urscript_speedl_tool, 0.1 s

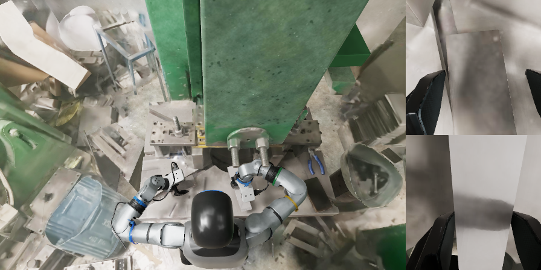R 130 1003 298, -5 100 0, -96 -5 -26, 45. L -105 1016 308, 66 72 21, 33 -2 -94, 67. Camera 1053, -2 88 48, 100 2 0

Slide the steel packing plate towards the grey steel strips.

speedl(in_tool([0.000, 0.000, 0.000, 0.00, 0.00, 0.00]), a=5) # right
rq_move(255) # right
speedl(in_tool([-0.028, -0.014, -0.019, 0.18, -0.02, -0.17]), a=5) # left
rq_move(31) # left
